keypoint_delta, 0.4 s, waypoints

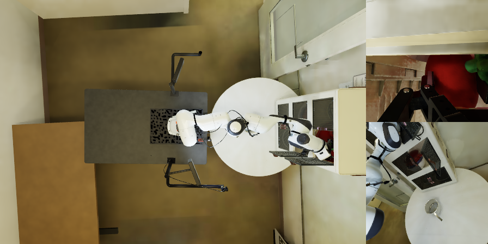R 973 1425 -229, 84 44 -31, 33 4 94, 57. Camera 2016, -1 100 -2, 100 1 0

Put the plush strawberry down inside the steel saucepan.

R475498514500503504499500495
